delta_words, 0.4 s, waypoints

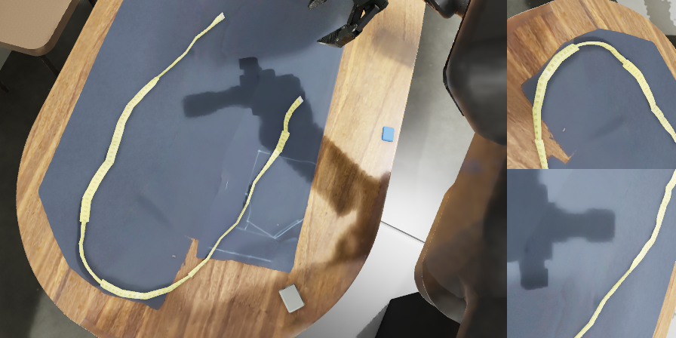R 123 784 620, -72 68 -9, -19 -6 98, 83. L -129 761 -44, -41 69 60, 85 6 52, 84. Camera 951, 0 94 35, 100 0 0

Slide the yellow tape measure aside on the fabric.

R left 10 down 20 near 50 tipaway 2 ccw 11 tipright 5 close 10 L right 4 down 4 away 6 tipnear 6 cw 11 tipright 1 close 9
